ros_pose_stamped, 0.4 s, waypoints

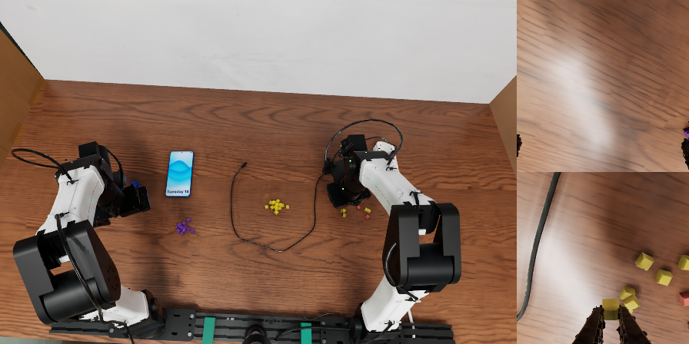R 335 -219 49, 4 0 -100, 34 -94 1, 7. L 251 355 86, -1 -1 -100, 39 -92 0, 94. Camera -13 16 884, 46 0 -89, 5 -100 2
right_pose: {position: {x: 0.3353, y: -0.2189, z: 0.0490}, orientation: {x: 0.985, y: 0.174, z: 0.019, w: 0.003}}
right_gripper: {position: 0.0068}
left_pose: {position: {x: 0.2505, y: 0.3552, z: 0.0865}, orientation: {x: 0.980, y: 0.197, z: -0.006, w: 0.003}}
left_gripper: {position: 0.0943}

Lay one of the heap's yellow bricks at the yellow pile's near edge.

right_pose: {position: {x: 0.3175, y: -0.0564, z: 0.0604}, orientation: {x: 0.969, y: 0.245, z: 0.028, w: -0.010}}
right_gripper: {position: 0.0005}
left_pose: {position: {x: 0.2505, y: 0.3552, z: 0.0864}, orientation: {x: 0.980, y: 0.196, z: -0.007, w: 0.004}}
left_gripper: {position: 0.0947}
